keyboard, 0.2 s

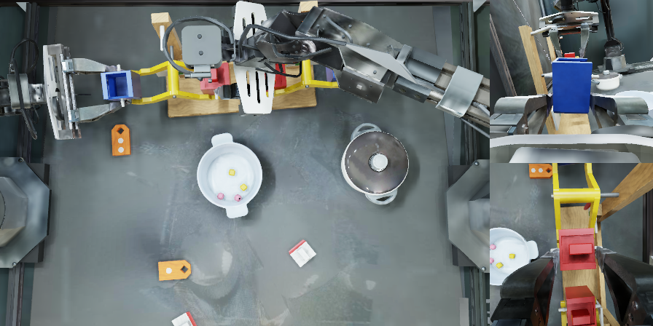R -48 667 214, -56 83 4, -6 -9 99, 40. L -212 704 206, 100 -4 8, 9 18 -98, 40. Camera 857, -1 99 12, 100 1 0

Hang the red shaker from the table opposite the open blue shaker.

R> a1 f5 w3 k2 x40 L> x40
